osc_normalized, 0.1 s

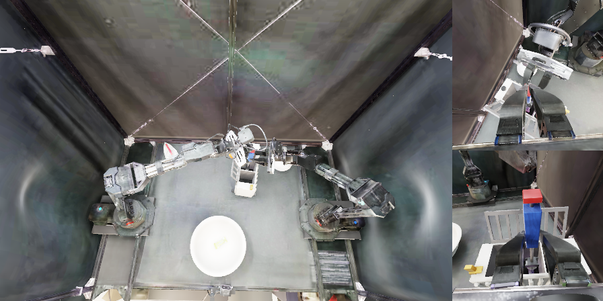R 244 -110 229, 14 96 -26, 99 -15 -1, 22. L 239 -98 326, 32 -76 -57, -93 -38 -1, 0. Camera -166 17 1135, 44 0 -90, 2 -100 1

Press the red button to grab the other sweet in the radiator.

[0.000, 0.000, 0.000, 0.000, 0.000, 0.000, 1.00, 0.003, 0.000, -0.032, 0.000, 0.000, 0.000, 1.00]
